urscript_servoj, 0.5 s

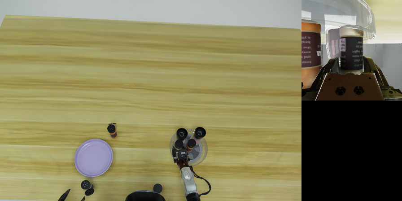R joints 0 -20 17 16 22 -1 3, 331 -145 71, 91 20 -36, -21 98 2, 37. L joints 47 26 35 19 -39 -31 -76, 78 302 146, 89 -34 -30, 35 93 0, 65. Camera 21 -2 1218, 44 0 -90, 5 -100 2
servoj([-0.0073, -0.3528, 0.2979, 0.2722, 0.3854, -0.0133, 0.0484]) # right
rq_move(137) # right
servoj([0.8162, 0.4622, 0.6169, 0.3396, -0.6740, -0.5474, -1.3264]) # left
rq_move(47) # left

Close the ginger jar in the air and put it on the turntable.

servoj([-0.0263, -0.3343, 0.3153, 0.3442, 0.3602, -0.0695, 0.0710]) # right
rq_move(255) # right
servoj([0.8511, 0.4551, 0.5581, 0.4466, -0.7243, -0.6536, -1.3283]) # left
rq_move(45) # left
